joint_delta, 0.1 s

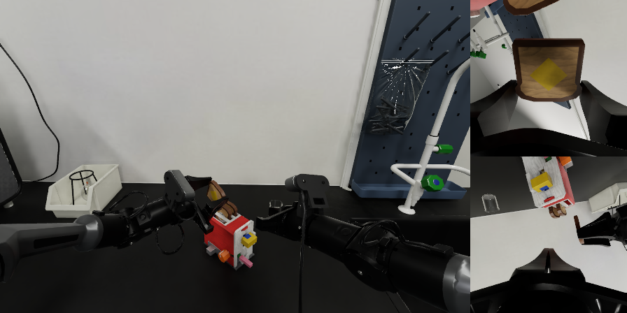R joints 26 87 -55 -23 -6 39, 404 -103 225, 84 43 -34, -36 90 26, 0. L joints -16 115 -74 48 -46 -17, 496 35 225, 62 -78 5, 72 59 36, 68. Camera -1 -16 531, 92 0 -39, 0 -100 0

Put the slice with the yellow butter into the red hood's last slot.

R467568508329375532500 L498525499470477475459
